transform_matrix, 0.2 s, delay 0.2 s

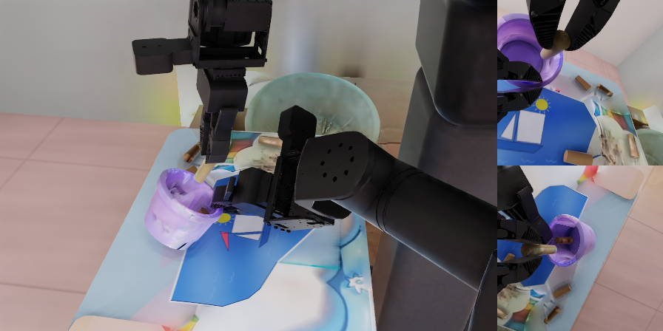R 335 -4 153, 15 -2 -99, 44 -90 8, 20. L 321 8 62, 64 -49 -60, -76 -29 -58, 7. Camera 189 621 587, 11 -80 -58, -99 -14 0
right matrix: 0.887 0.436 0.150 0.335 0.443 -0.896 -0.018 -0.004 0.127 0.083 -0.988 0.153; gripper: 0.020
left matrix: -0.106 -0.761 0.640 0.321 -0.824 -0.294 -0.485 0.008 0.557 -0.579 -0.595 0.062; gripper: 0.007

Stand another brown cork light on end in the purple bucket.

right matrix: 0.884 0.443 0.147 0.346 0.451 -0.893 -0.019 0.002 0.123 0.083 -0.989 0.127; gripper: 0.009
left matrix: -0.106 -0.760 0.641 0.322 -0.824 -0.294 -0.485 0.008 0.557 -0.580 -0.595 0.062; gripper: 0.000
